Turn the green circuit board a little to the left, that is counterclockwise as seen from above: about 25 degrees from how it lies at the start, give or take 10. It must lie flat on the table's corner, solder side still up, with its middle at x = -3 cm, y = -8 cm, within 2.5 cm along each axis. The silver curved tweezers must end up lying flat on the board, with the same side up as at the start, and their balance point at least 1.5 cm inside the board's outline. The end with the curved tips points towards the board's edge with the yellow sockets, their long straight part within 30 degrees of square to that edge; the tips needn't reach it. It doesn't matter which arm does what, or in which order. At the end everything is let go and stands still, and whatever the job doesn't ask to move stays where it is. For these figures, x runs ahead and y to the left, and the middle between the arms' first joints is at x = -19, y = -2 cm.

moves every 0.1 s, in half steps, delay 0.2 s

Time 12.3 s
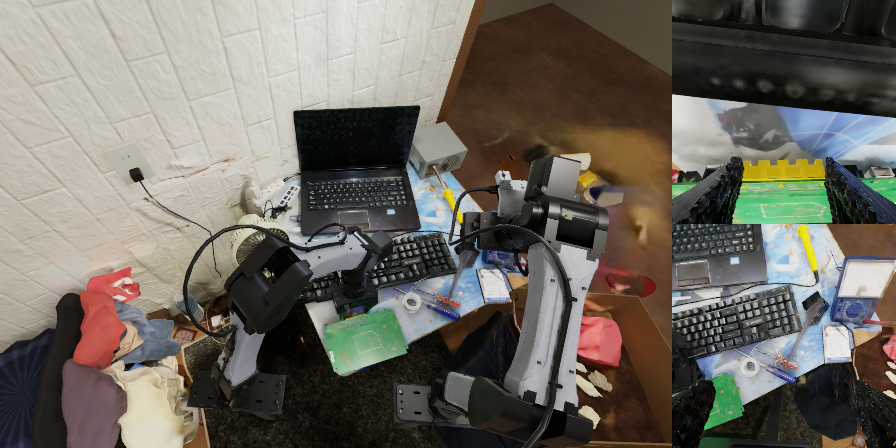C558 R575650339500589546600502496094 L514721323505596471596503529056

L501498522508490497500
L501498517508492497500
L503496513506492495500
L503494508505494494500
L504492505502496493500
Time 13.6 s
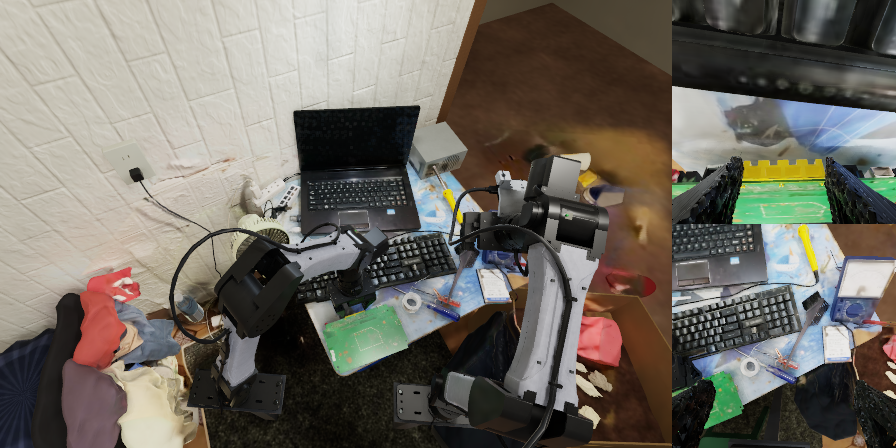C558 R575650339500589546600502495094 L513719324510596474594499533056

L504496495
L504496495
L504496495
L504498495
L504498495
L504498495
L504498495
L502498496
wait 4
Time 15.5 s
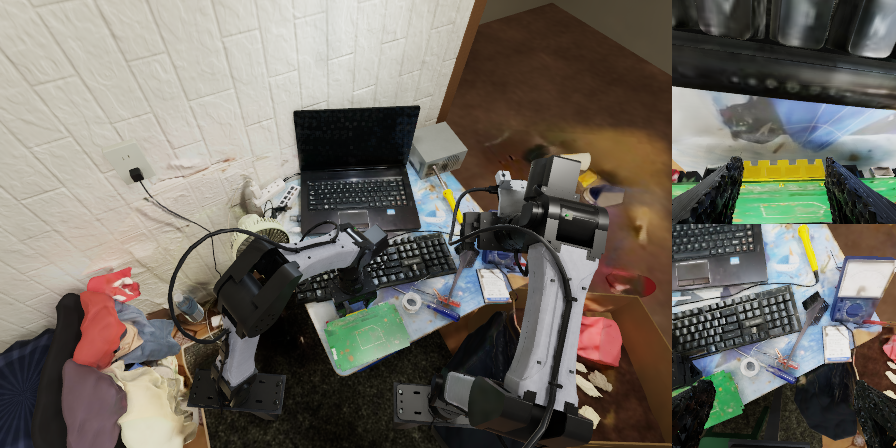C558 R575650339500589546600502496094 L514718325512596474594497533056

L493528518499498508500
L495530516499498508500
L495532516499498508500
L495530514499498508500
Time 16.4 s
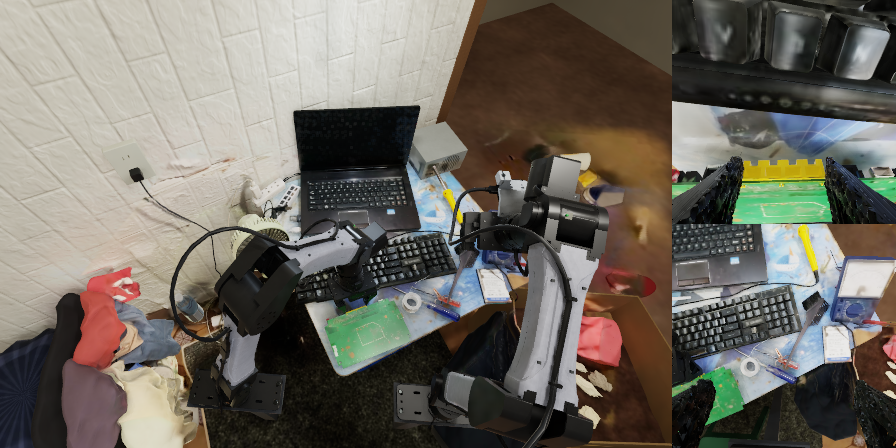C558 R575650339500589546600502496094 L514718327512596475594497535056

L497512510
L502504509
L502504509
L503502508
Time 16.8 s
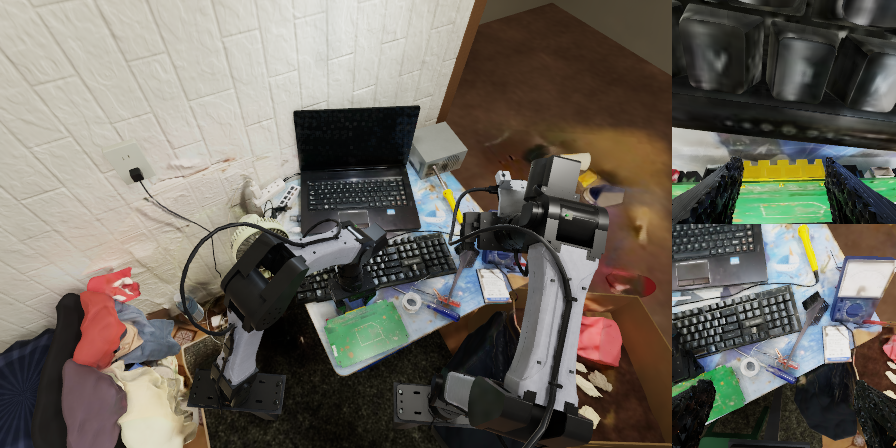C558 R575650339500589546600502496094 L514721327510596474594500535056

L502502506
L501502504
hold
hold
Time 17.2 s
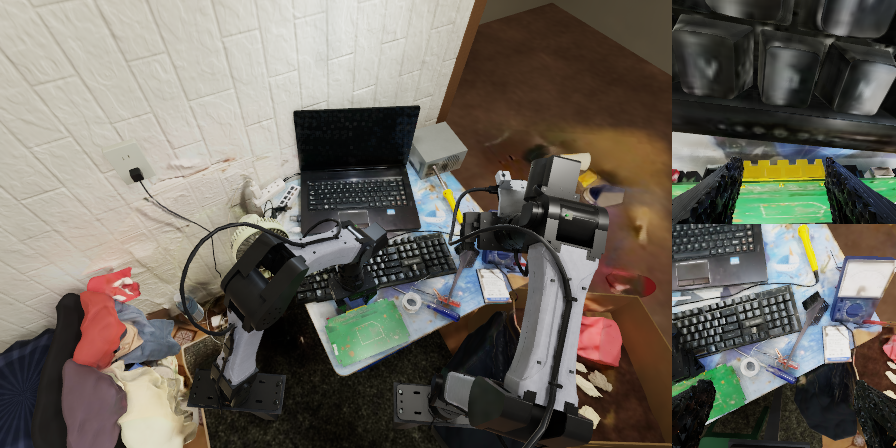C558 R575650339500589546600502496094 L514721328511596475594499535056

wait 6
L497502500498500501514
L497502500498500501506
hold
hold
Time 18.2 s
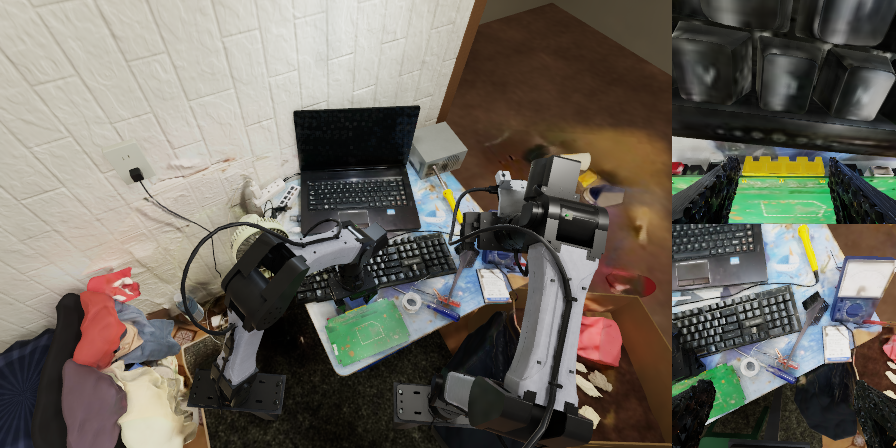C558 R575650339500589546600502496094 L514721328510596475594499535060

L500496497
L500496497
L500496497
L497492502
L495486509
L491464512500504500500
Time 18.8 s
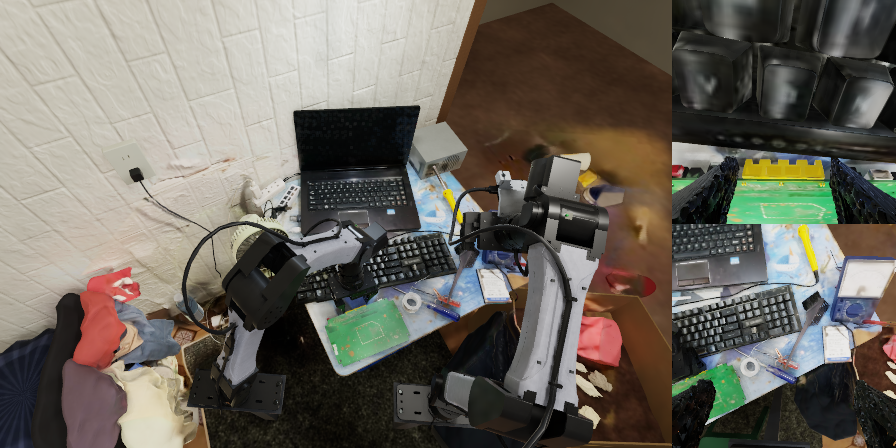C558 R575650339500589546600502495094 L514721329510596476594499535062

L489448509498510501500
L487440503500528500500
L485436497503542500500
L480440497503554500495
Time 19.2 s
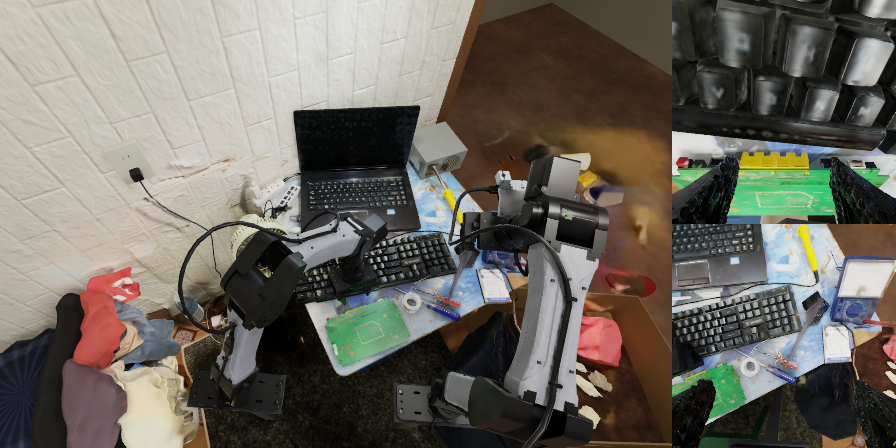C558 R575650339500589546600502495094 L515718332512597477593497536062

L476442501504558499495
L472450509504562499492
L467462516506562501494
L464478525506564501492
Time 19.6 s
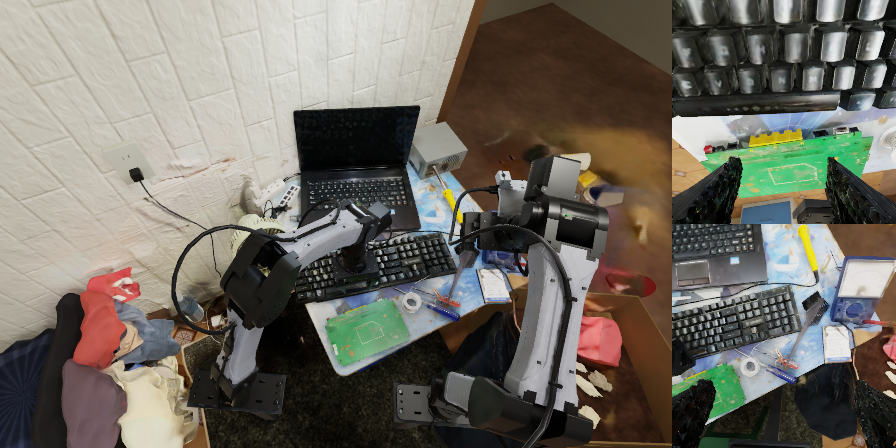C558 R575650339500589546600502495094 L515709335510597477598494518057

L464490532504566502494
L464502538504566502492
L465506540505566504494
L465504540504566502492
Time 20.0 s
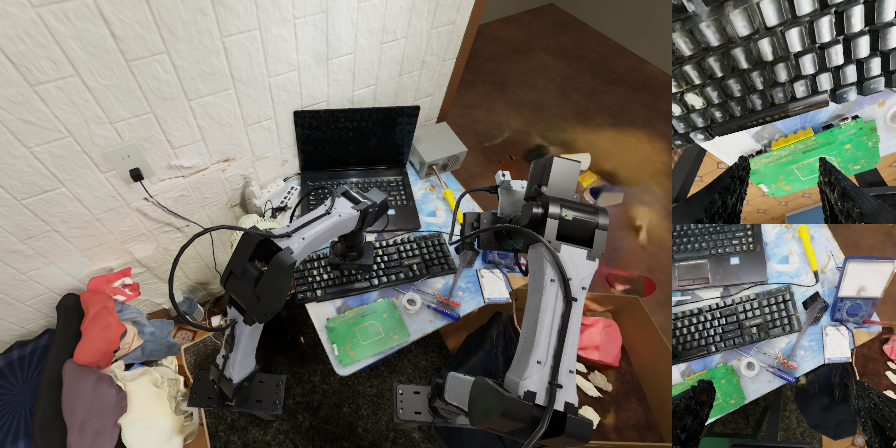C558 R575650339500589546600502495094 L512704340507598480599491491047

L467500543506568501494
L469500544506568501492
L469502544506568501494
L469502544506568501492
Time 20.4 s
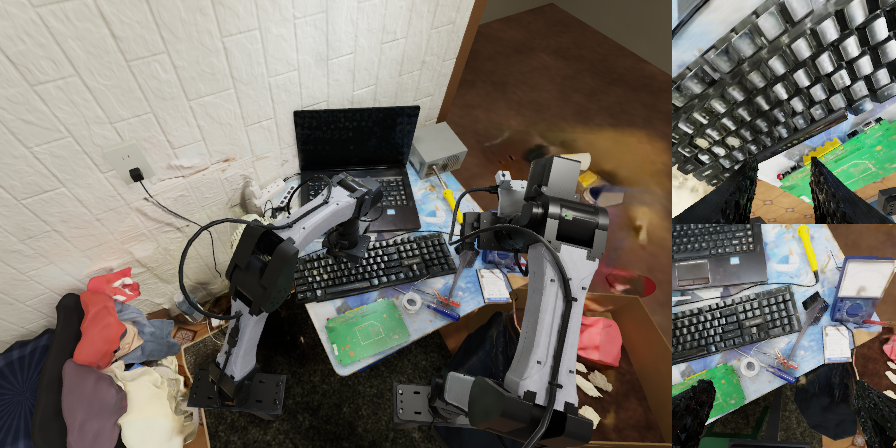C558 R575650339500589546600502495094 L508704350502599484591491460035

L470504543506566501494
L470504543506566501492
L473506544504566499494
L474510545504568499492
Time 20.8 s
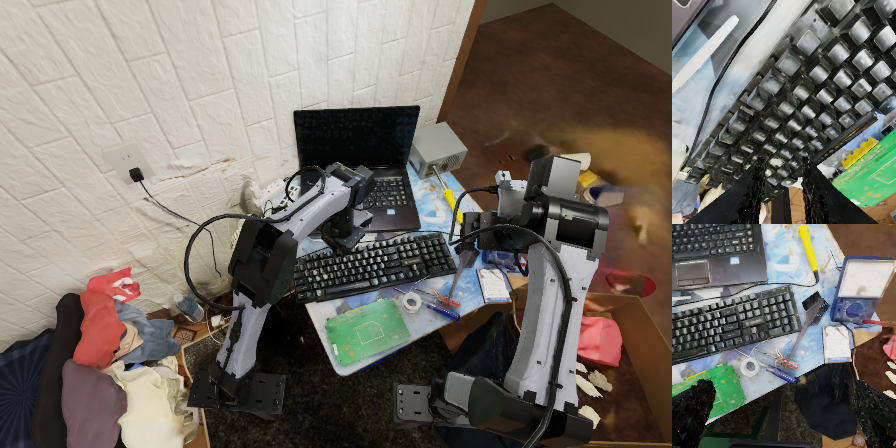C558 R575650339500589546600502495094 L504704358500599488576492436025

L475514542504568499494
L476520541506568501500
L480522543507568500500
L485526547508564497500
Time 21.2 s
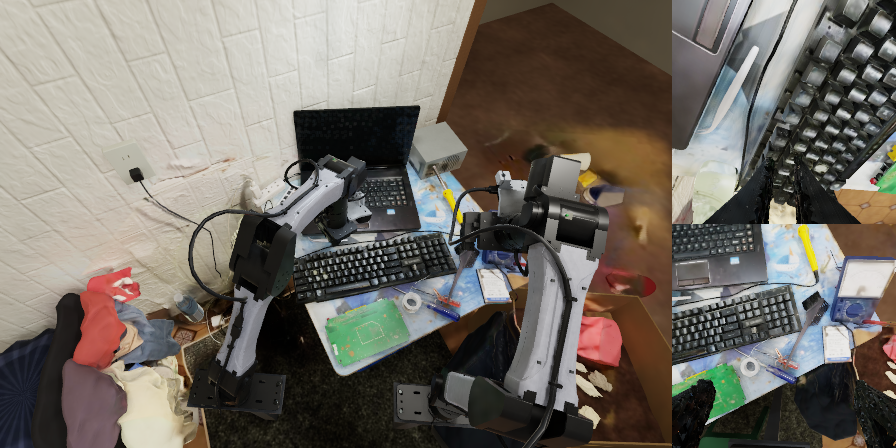C558 R575650339500589546600502495094 L500705366499600491556494417016

L490526546509558495500
L493524540509550495500
L500516530508536497500
L504516525508532497500
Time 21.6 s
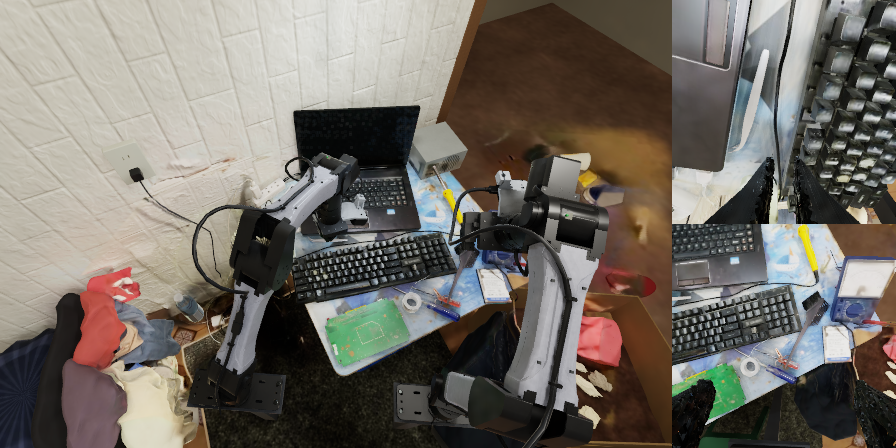C558 R575650339500589546600502495094 L497708371498600493532495405016

L504518522506528498500
L503520523506526498500
L498522524506526498500
L497522522506524498500
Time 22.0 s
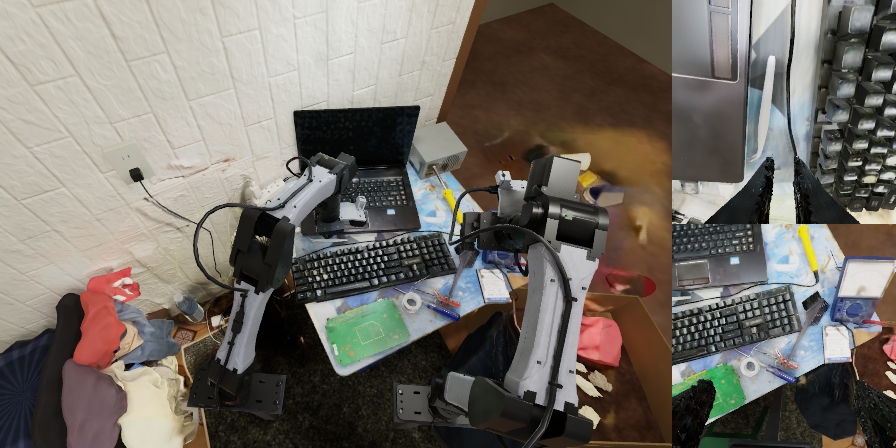C558 R575650339500589546600502495094 L497709374498600496520496402016

L497520522505524496500
L501520514503520498500
L500518507500514500500
L502516503500510500500
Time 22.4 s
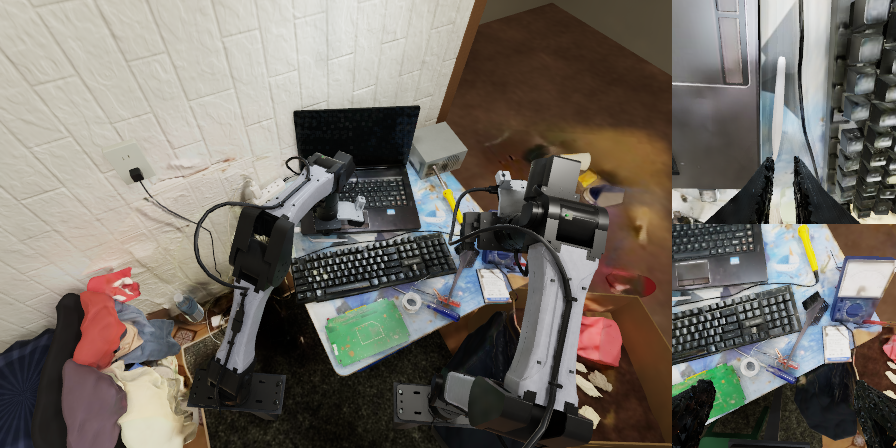C558 R575650339500589546600502495094 L496710377499600499510499401016

L504514502500508500500
L502512503500508500500
L502512503500506500500
L504512502
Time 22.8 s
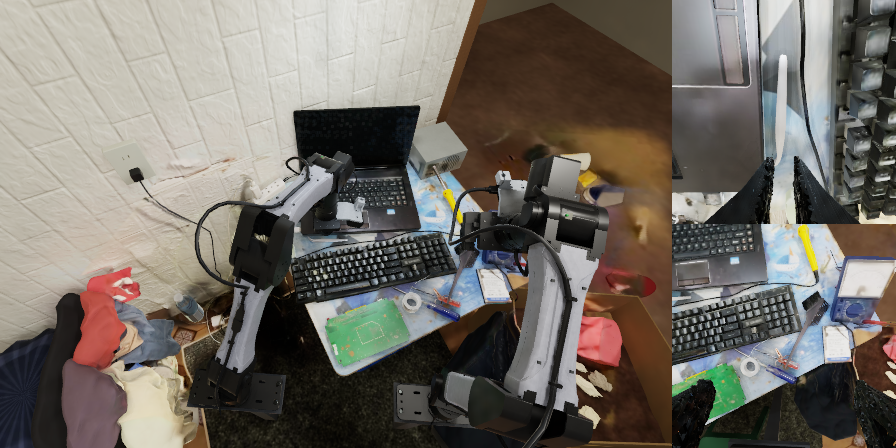C558 R575650339500589546600502495094 L495711377499600499508499400016

L503508500
L502504499
hold
hold
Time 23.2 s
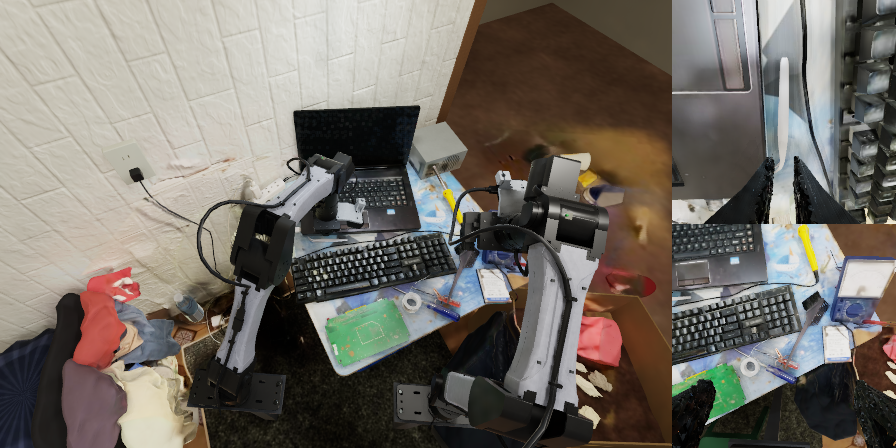C558 R575650339500589546600502495094 L496712378499600499505499400016

L499502496
L499502496
L499502496
L499502496
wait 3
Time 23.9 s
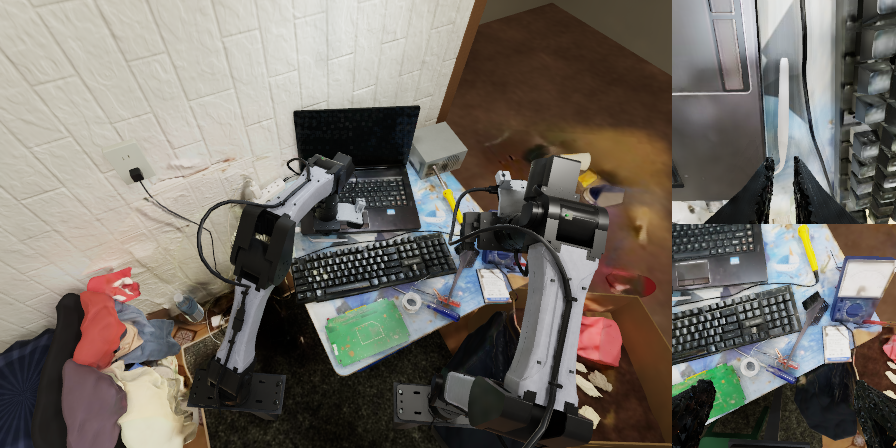C558 R575650339500589546600502495094 L496713378499600499505499400016

hold
L500514500500502500495
L500524500500502500495
L501530502500504500494
L503528508503502500495
L505524509504502499495
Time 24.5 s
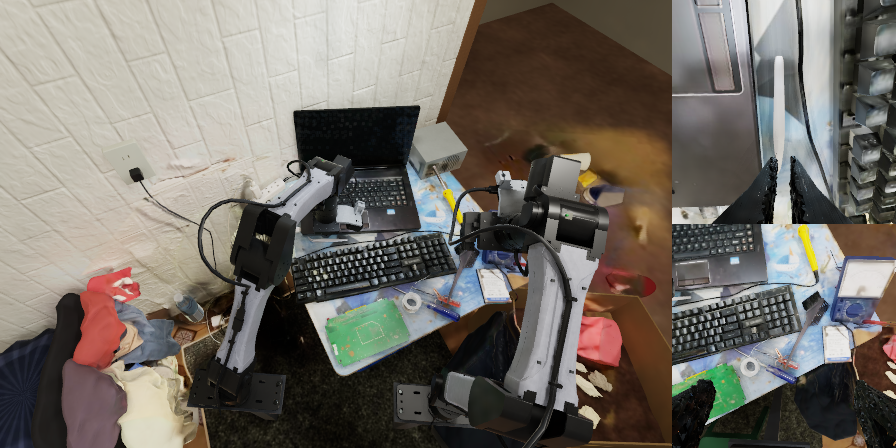C558 R575650339500589546600502495094 L495715377498600498505498400010

L503524508502502499495
L502522506
L502522506
L502522503
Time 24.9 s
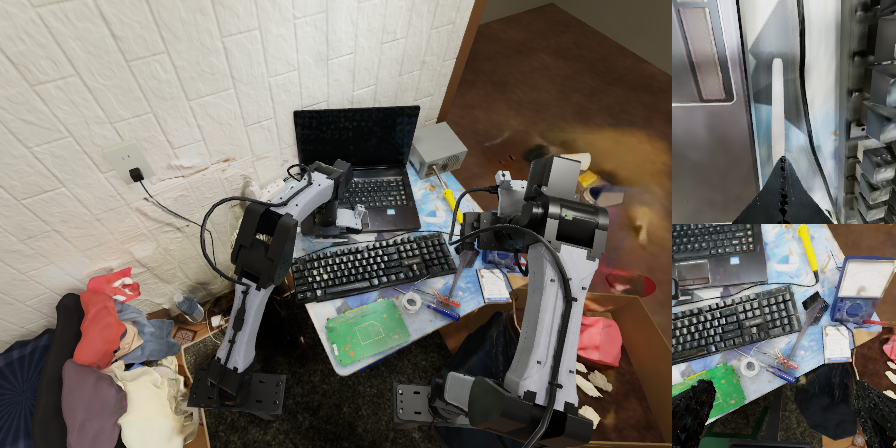C558 R575650339500589546600502495094 L495718377499600498504498400000

L502518503502502499506
L504512505
L502508506
L502504506
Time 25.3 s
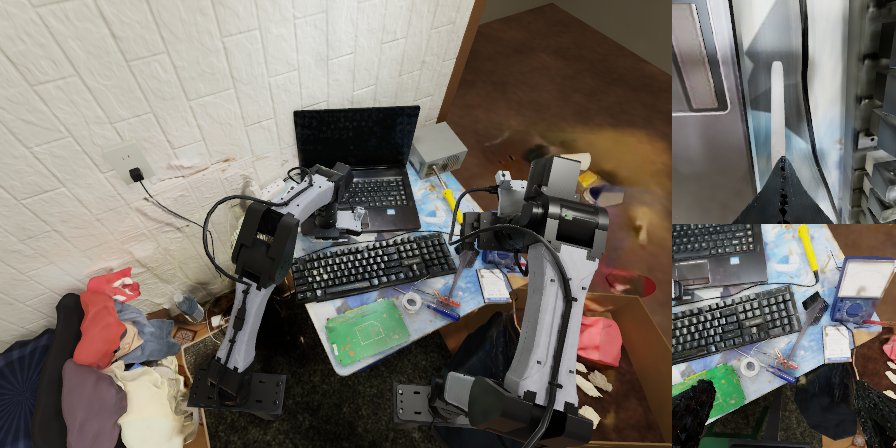C558 R575650339500589546600502495094 L495721377499600498504498400000

L502504503
L502504503
L501504502
hold
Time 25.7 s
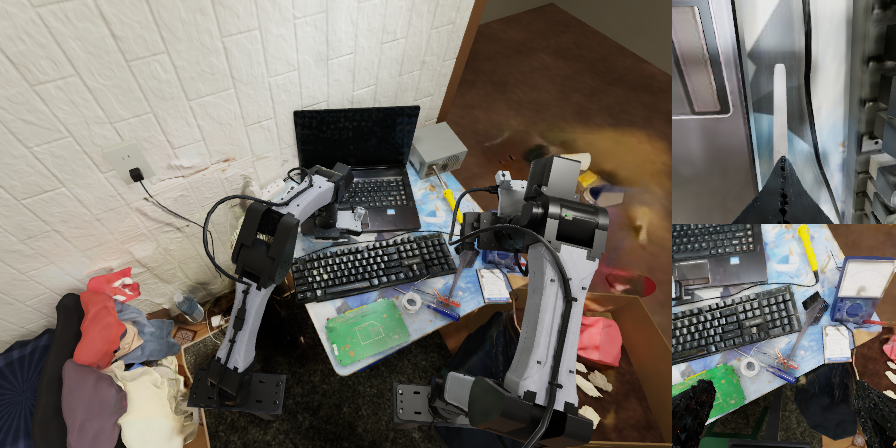C558 R575650339500589546600502495094 L496721378499600499504499400000

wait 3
L500502500
L500504500
L500506500
L500508500
L499508498
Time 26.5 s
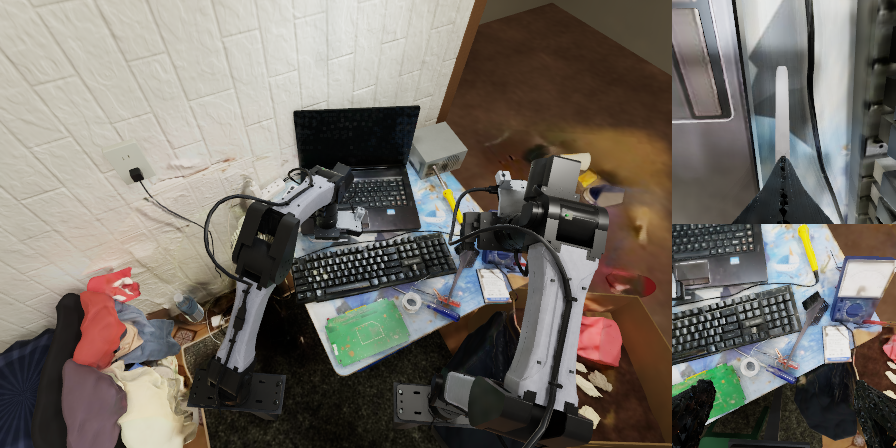C558 R575650339500589546600502495094 L496722378499600499503499400000

L499508498
L499510498
L499510498
L499512498
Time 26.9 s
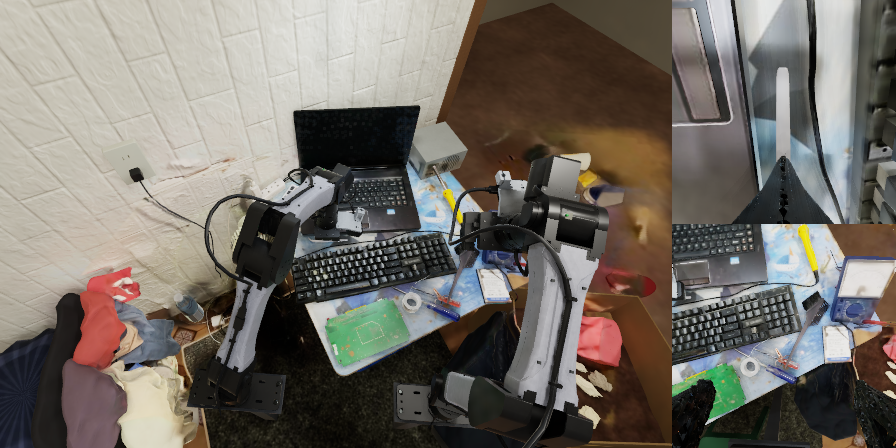C558 R575650339500589546600502495094 L496722378499600499503499400000

L499512498
L499512498
L500500500
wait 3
L500502497
L500502497
L500502493
L500502490
L499502486
L498502484
L496502485
L496500485
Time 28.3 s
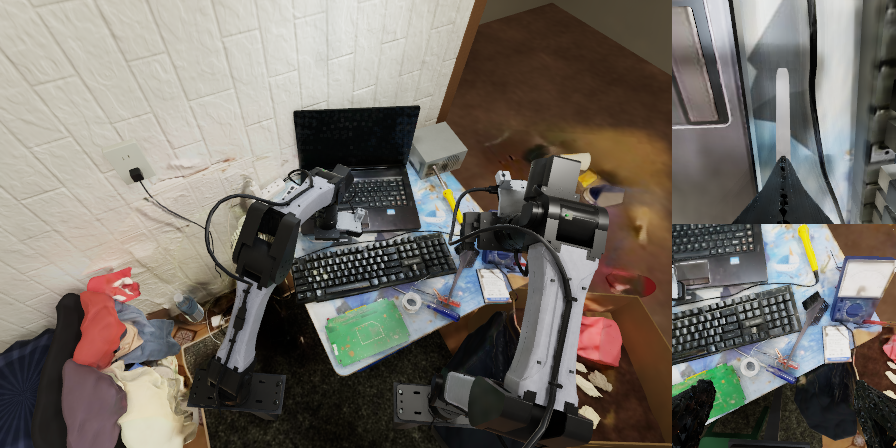C558 R575650339500589546600502495094 L496723378499600500503500400000

L498496484
L498490484
L496484485
L497478487
L497478487498498501515
L496476488498498501515
L497478487498498501510
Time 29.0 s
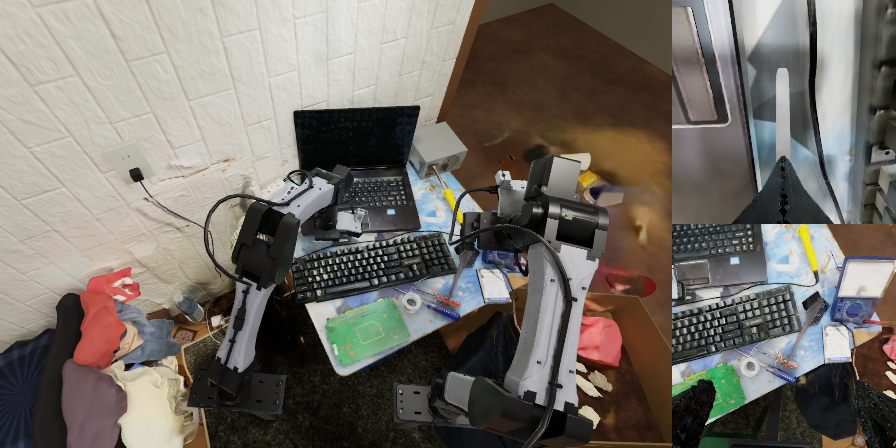C558 R575650339500589546600502495094 L496723378500600500503500400002

L499478488
L497478490
L497478490
L498478491
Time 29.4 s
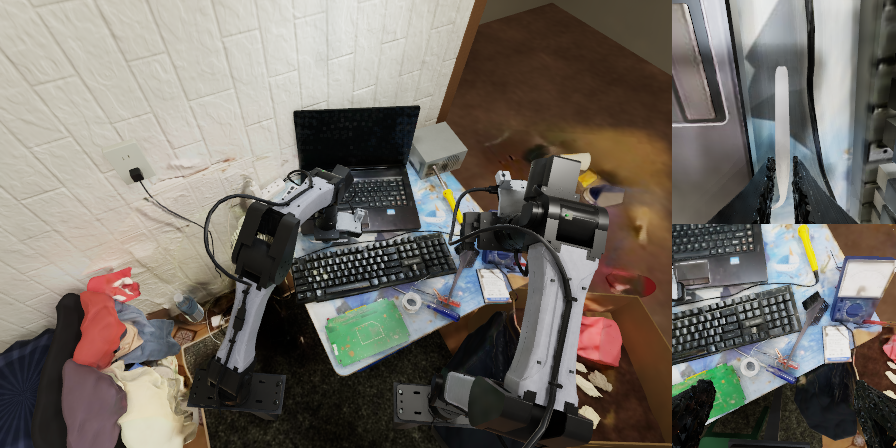C558 R575650339500589546600502495094 L496723378499600499503499400014

L501478494
L503478498
L503480500
L504486502
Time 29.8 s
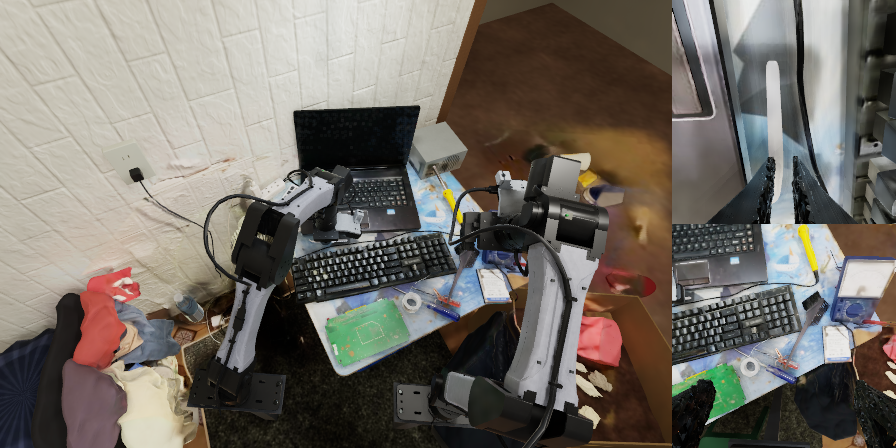C558 R575650339500589546600502495094 L495722376498600498503498400014

L501494502
hold
hold
hold
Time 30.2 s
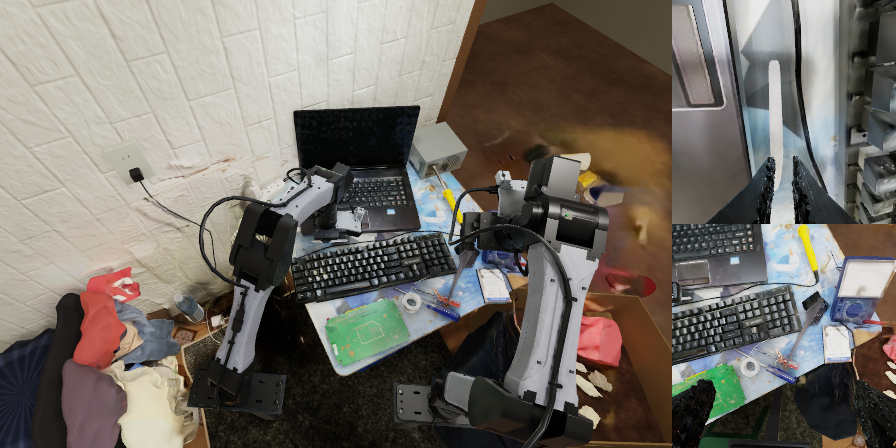C558 R575650339500589546600502495094 L495720376499600499504499400014

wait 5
L499504506510502500500
L496506508520502500500
L497506512530502500500
L502500529539502498500
L509494538535500496500
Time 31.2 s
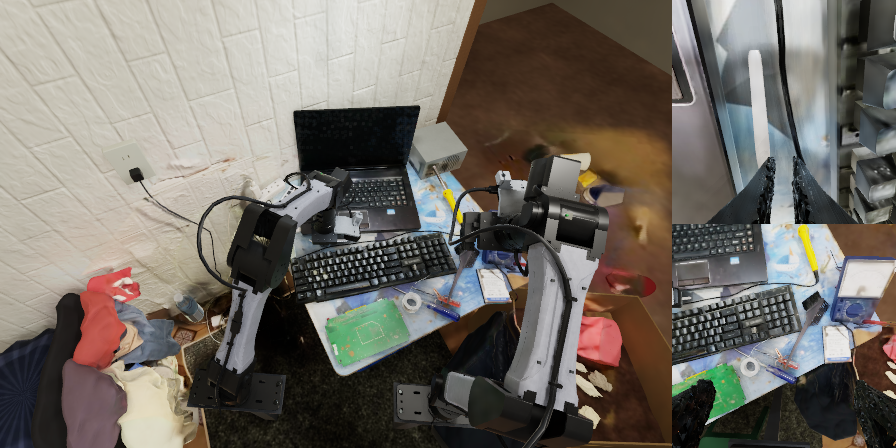C558 R575650339500589546600502495094 L494722373498600500504500400014

L512492539526500495500
L512492536518498497500
L510494525512498496500
L507494520509498498500
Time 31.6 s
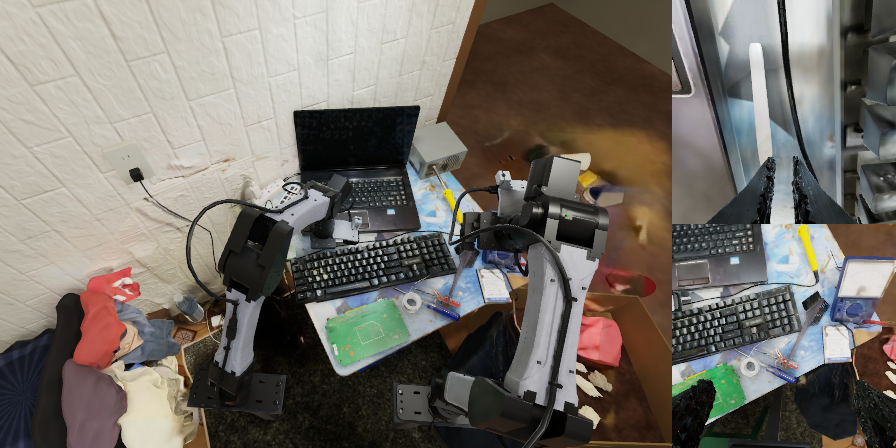C558 R575650339500589546600502495094 L493722375498599511503512401014

L508496517508500497500
L507496515506500498500
L506496511
L503496508
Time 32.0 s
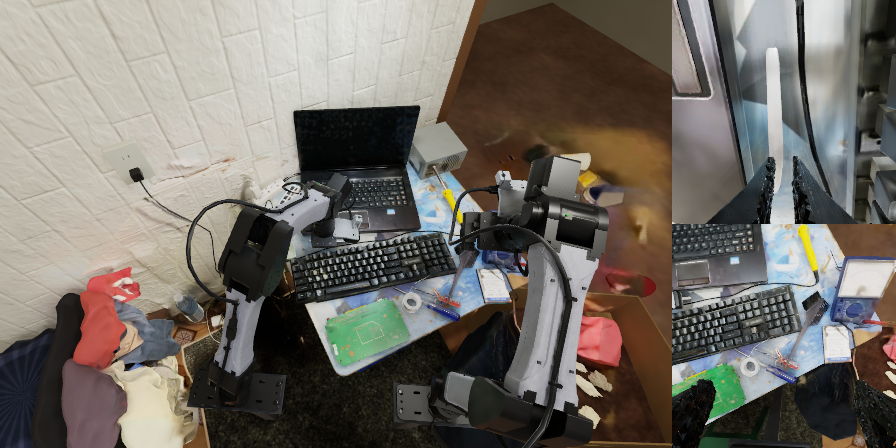C558 R575650339500589546600502495094 L494722376498599514503514401014

L504498505
L502498503
L502498503
hold
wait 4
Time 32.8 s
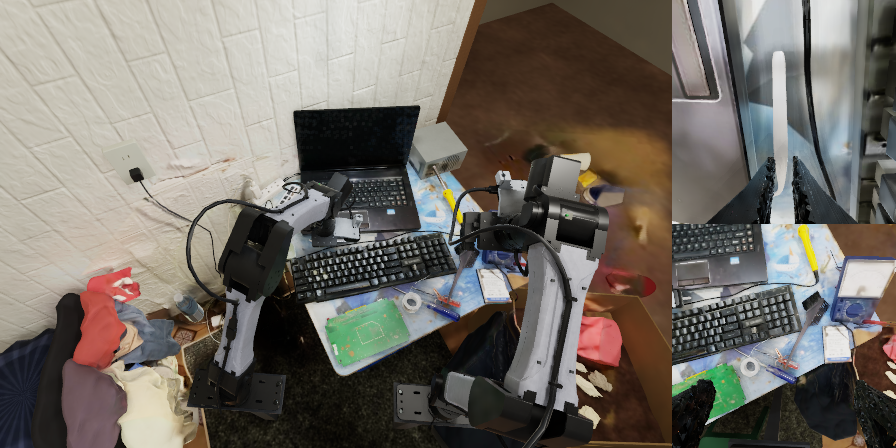C558 R575650339500589546600502495094 L494722377498599515503515401014

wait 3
L500506500
L498510501
L498514501
L498518501
L497518500
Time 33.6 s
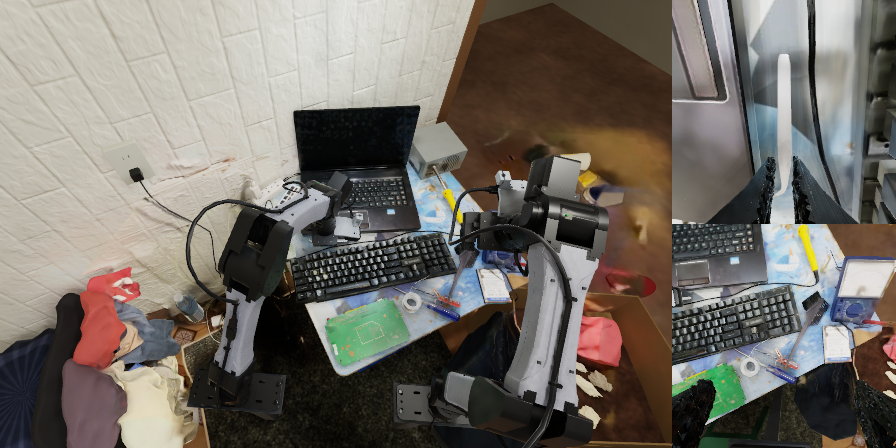C558 R575650339500589546600502495094 L494721377499599516503516401014

L496518498
L496518495
L495518494
L495520494
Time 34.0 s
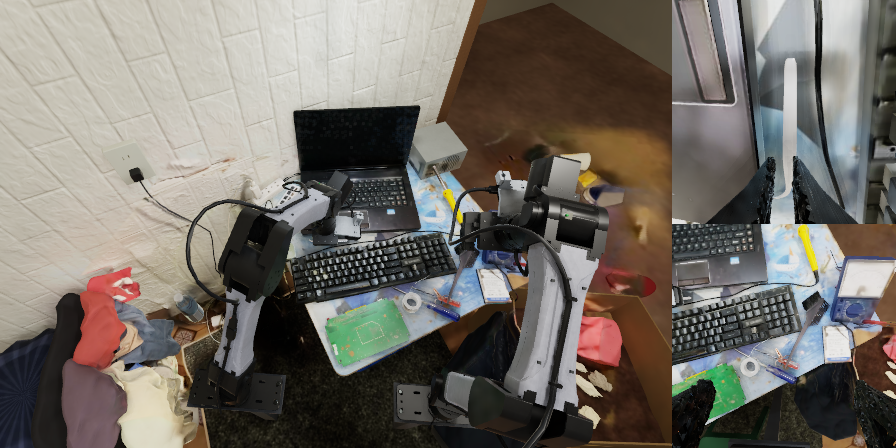C558 R575650339500589546600502495094 L495721378499599517503517402014

L495520494
L495518494
L494518492
L494518492
L494518492
L494516492
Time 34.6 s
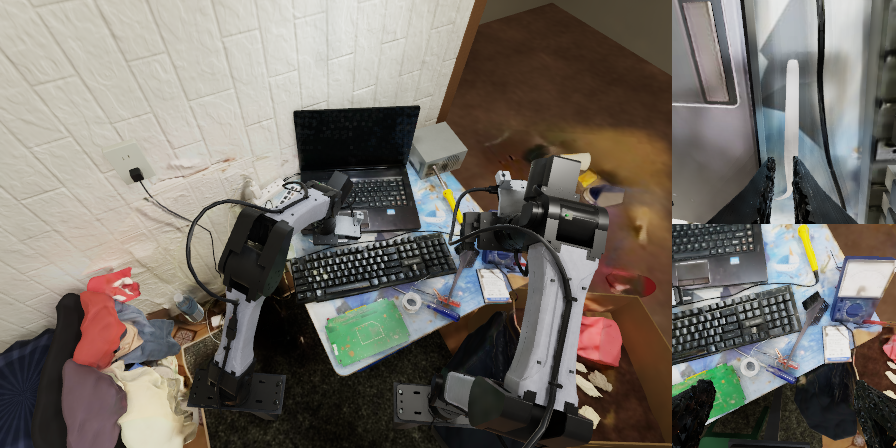C558 R575650339500589546600502495094 L495721378500598518503518402014

L495510494
L496506495
L496506495
L496506495
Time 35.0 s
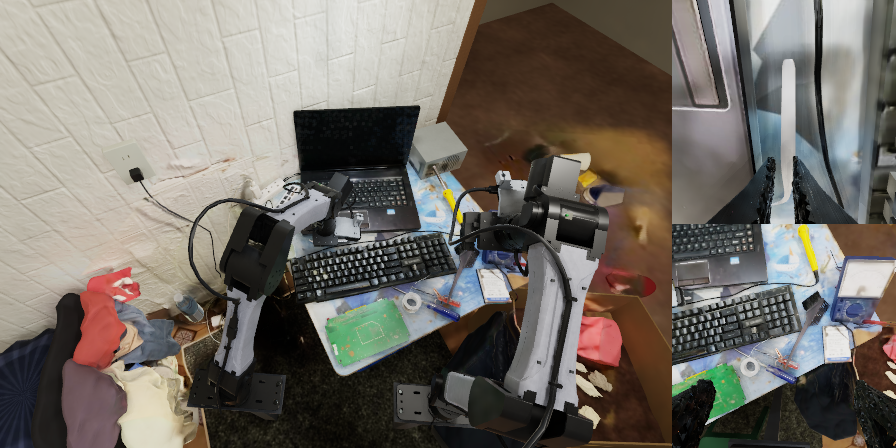C558 R575650339500589546600502495094 L495723378499599517503517401014

L496506495
L496506495
L496504495
hold
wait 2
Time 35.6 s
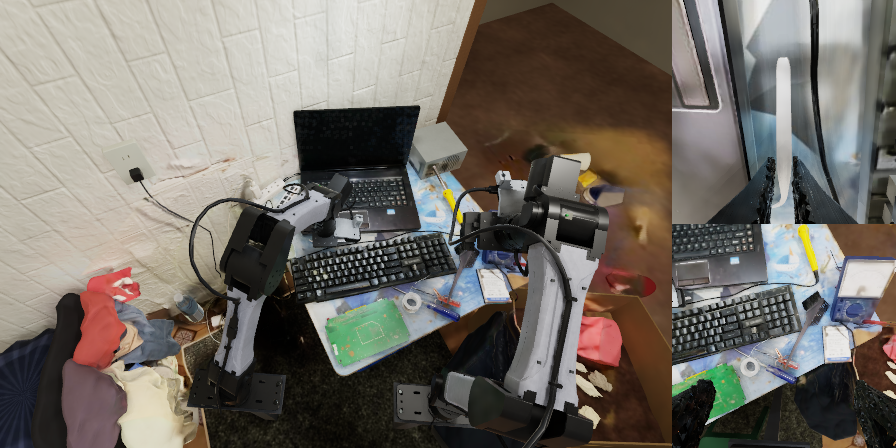C558 R575650339500589546600502495094 L495723378499599516503516401014

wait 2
L502498499497500500500
hold
L500498497492498499500
L501498494489498499500
L501498494484500499500
L501500492482500499500
L501500492479500499500
L503500490476500496500
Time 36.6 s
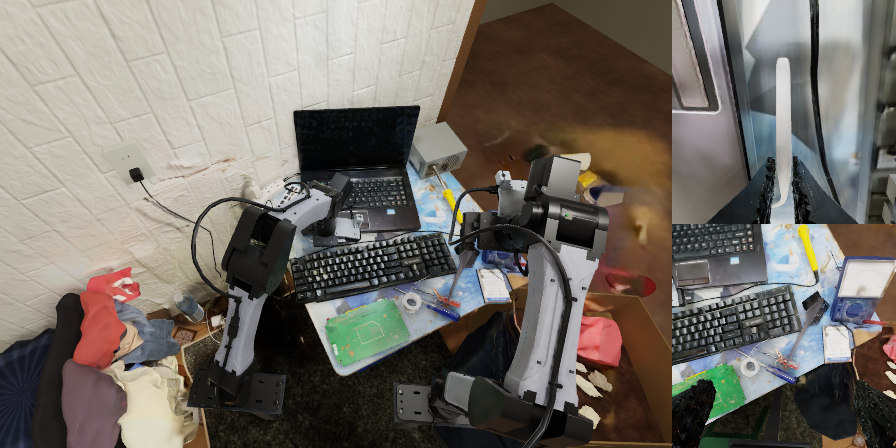C558 R575650339500589546600502495094 L495723378498599514503514401014

L503502490476500496500
L503502490478500494500
L503502490484500495500
L503502490486502495500
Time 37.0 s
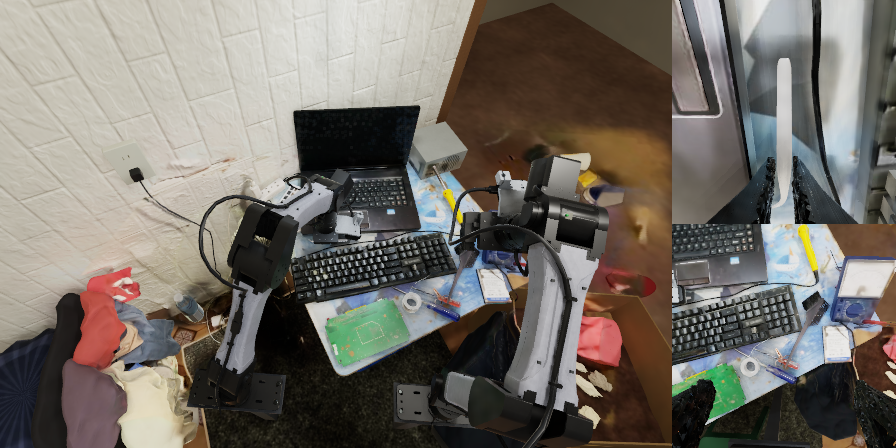C558 R575650339500589546600502495094 L495724378497600506504506400014

L503502490489502496500
L503502490489502496500
L503502490490502497500
L503502490492500496500
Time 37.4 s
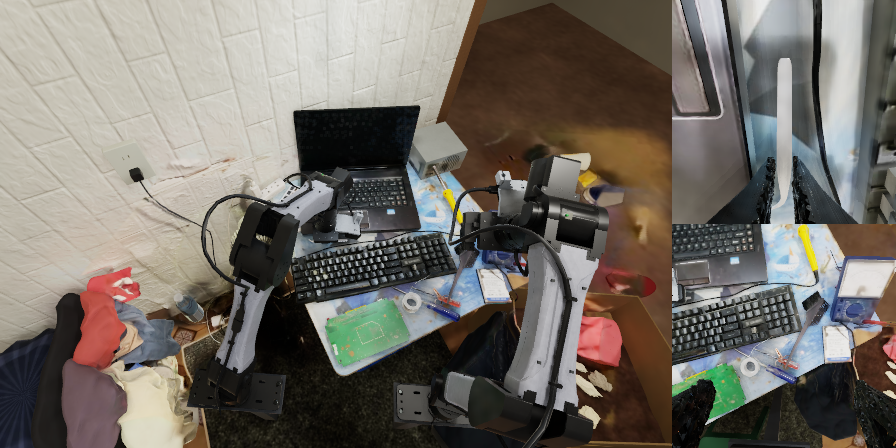C558 R575650339500589546600502495094 L495724378497600503504503400014

L501500492493500498500
L501500492
L501500492
L502500493
